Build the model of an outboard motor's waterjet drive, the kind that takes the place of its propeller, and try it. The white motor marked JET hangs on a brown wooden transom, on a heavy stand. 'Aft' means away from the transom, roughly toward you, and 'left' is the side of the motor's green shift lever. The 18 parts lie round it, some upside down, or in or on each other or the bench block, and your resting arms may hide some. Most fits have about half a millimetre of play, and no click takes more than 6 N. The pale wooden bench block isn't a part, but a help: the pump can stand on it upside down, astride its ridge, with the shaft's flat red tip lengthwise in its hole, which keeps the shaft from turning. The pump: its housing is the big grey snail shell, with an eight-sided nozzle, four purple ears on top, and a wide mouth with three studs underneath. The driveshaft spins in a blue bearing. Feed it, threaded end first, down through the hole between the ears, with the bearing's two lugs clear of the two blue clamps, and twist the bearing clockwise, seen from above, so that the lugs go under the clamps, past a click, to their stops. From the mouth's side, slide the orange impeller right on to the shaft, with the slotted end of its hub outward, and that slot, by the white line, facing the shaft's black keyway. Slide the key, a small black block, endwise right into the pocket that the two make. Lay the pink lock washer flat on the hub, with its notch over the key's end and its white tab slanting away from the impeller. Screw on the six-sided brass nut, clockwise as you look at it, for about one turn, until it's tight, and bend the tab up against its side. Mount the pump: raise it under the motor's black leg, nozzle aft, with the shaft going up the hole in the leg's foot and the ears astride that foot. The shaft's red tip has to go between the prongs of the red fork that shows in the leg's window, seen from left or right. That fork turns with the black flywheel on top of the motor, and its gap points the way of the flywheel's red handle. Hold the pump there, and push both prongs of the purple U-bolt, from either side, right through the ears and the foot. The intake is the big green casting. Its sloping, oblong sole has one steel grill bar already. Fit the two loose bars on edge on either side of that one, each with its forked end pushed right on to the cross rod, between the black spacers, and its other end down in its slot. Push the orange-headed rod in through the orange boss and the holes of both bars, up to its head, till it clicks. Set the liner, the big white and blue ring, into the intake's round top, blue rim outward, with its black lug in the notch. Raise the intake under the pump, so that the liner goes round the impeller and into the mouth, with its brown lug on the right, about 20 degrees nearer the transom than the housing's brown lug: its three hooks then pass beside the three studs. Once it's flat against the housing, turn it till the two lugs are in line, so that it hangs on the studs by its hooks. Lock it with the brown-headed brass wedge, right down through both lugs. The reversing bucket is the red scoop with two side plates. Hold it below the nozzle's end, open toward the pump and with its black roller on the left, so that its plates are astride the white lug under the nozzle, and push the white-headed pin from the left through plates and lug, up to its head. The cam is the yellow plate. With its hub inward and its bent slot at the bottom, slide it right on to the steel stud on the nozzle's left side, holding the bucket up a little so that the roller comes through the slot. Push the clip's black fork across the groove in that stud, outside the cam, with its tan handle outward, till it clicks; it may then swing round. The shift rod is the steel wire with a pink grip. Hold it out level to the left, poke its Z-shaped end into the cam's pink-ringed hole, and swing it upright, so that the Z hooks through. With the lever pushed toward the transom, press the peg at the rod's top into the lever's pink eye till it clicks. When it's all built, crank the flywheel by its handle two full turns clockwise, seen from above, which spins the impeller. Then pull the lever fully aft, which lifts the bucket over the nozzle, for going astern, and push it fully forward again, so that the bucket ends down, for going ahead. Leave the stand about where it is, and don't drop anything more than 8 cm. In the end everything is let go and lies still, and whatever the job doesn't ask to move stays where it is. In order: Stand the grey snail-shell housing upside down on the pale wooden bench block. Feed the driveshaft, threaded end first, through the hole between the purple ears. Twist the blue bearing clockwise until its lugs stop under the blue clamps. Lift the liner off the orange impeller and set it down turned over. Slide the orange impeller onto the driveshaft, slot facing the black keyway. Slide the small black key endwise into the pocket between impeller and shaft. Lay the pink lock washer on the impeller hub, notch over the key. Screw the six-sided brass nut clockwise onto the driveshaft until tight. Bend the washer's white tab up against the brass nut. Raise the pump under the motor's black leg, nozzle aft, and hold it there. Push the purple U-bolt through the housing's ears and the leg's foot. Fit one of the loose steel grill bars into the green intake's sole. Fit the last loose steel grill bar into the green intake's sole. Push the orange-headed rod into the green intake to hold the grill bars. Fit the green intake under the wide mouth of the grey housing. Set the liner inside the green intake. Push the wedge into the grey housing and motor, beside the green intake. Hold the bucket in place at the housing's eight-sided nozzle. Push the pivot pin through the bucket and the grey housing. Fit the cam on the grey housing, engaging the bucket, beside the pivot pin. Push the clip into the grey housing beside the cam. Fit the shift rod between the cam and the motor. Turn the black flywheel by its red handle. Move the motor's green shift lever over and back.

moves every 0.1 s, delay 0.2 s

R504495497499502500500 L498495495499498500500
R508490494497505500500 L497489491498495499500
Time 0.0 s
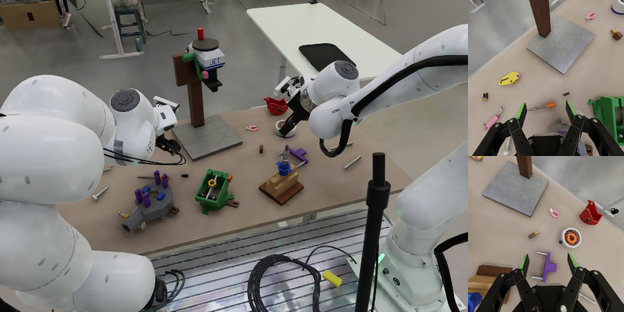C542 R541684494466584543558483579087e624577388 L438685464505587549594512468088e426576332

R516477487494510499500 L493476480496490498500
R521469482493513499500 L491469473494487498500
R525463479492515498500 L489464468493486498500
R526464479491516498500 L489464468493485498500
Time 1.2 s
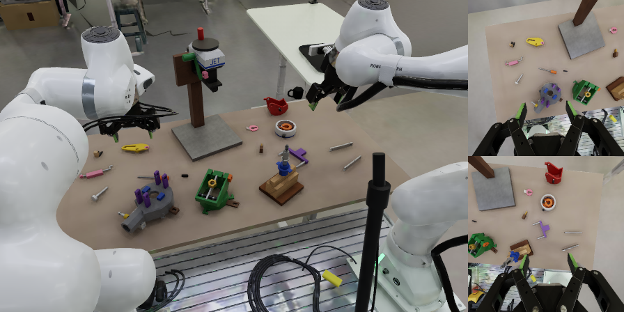C542 R567650475491596526593499537087e636587356 L428649433494596526598500521088e433587295

R504494496498503500500 L499495494498497499500
R502498498 L499498498
hold
hold
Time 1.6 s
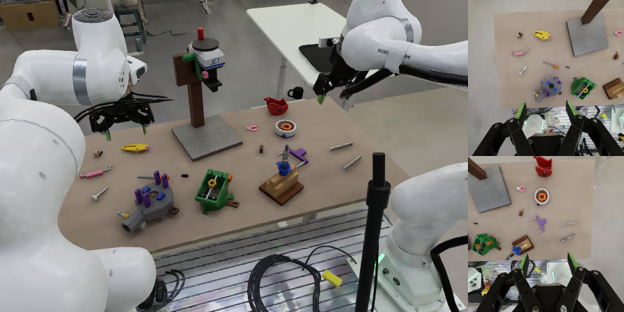C542 R571644472494597522596500529087e635587354 L426644428494598521596500529088e434588293

hold
L499501499498498500500
L499501498496496500500
R494500498500497500500 L497501498492492499500
R488500496500494500500 L496501497489489499500
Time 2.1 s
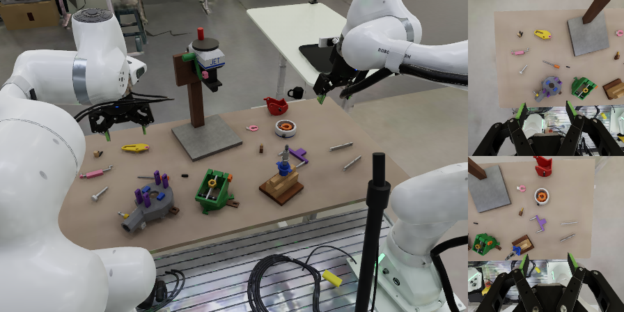C542 R571644471494597521596500529087e636587354 L426644427494598520595500531088e435588294

R475502492500489500500 L495502497488488498494
R467503490501486501500 L496501497488488498494
R476502493500491501500 L497500498492493499500
R478502493500490500494 L497499499492493500500
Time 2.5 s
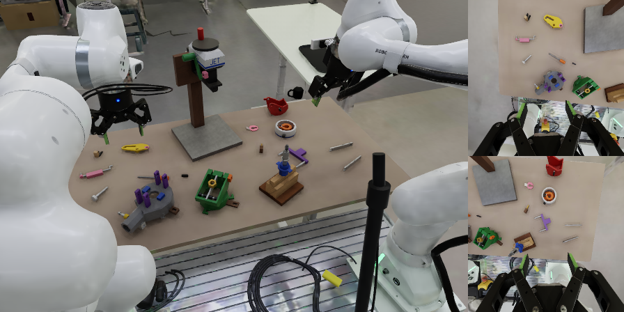C542 R564644469491597520591500541087e636587356 L424645425495600504589503545083e436583303

R473502491500486500494 L497501497491491499500
R471503490500488501495 L496500498491492499500
R473504492500489501500 L496500501492492499495
R471504491500486500500 L497500498491491499495
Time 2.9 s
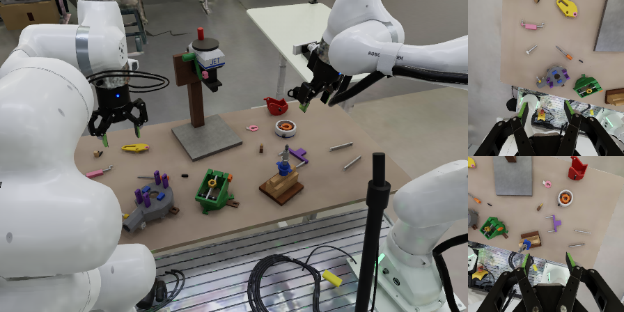C542 R553645465487597518583500556081e637585360 L423646424497599490583508555081e435580311

R470504491500488500500 L497501499492492499500
R471504491501488500495 L497501501491491499500
R470504491501486501495 L497500499490490499500
R473504490500489501500 L497500500491492499500
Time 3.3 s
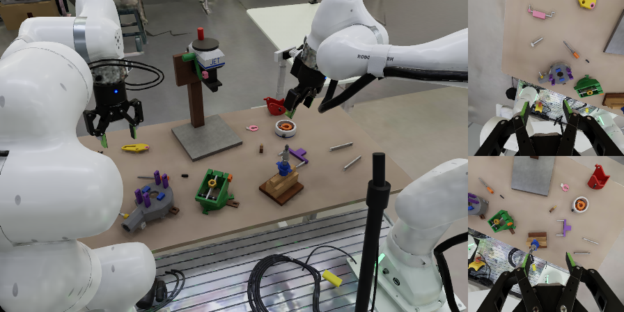C542 R542647461484597516571500570080e636582365 L421647424500598478576514563076e434578320

R473505492500489501500 L496500502492492499495
R471504491500486500500 L497500499491490499495
R472504490500488500500 L496500500492492498500
R473505492500488500494 L496501502491492498500
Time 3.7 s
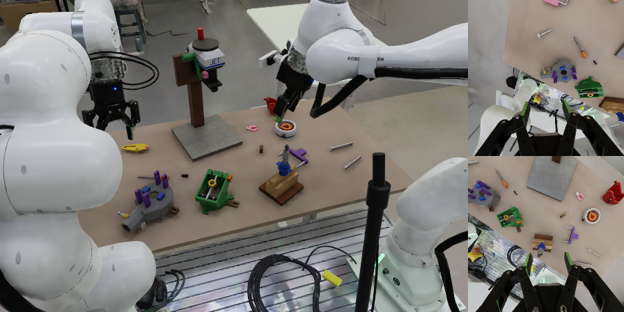C542 R531649457481597513557500582076e634580370 L420648423506594466568521570073e432577329

R471505492500486501494 L497501501490491499500
R471506489500488501500 L497500502491492499500
R471507491500488501500 L496500503492491499494
R471506490500486501500 L497499501491490499494
